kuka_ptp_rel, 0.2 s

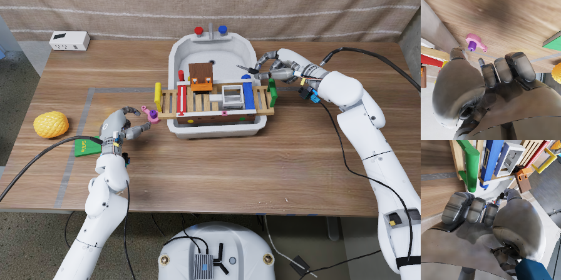R joints -20 -35 -27 -77 3 -10 29, 716 -128 201, 4 77 -64, -97 19 16, 14, tips -45 -150 231, -44 -170 231, -20 -142 134, 1 -143 131, 21 -149 123. L joints 56 27 16 -106 27 37 1, 633 238 71, 44 -41 -80, 70 71 2, 43, tips -69 140 220, -68 193 221, -32 149 122, -11 150 120, 9 156 112. Camera 158 9 845, 46 1 -89, -1 -100 -1

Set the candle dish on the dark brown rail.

R: GRIP(0.0)
L: PTP_REL {A1 -1.07, A2 -1.54, A3 0.36, A4 2.28, A5 -0.03, A6 -0.08, A7 1.18}
L: GRIP(45.4)
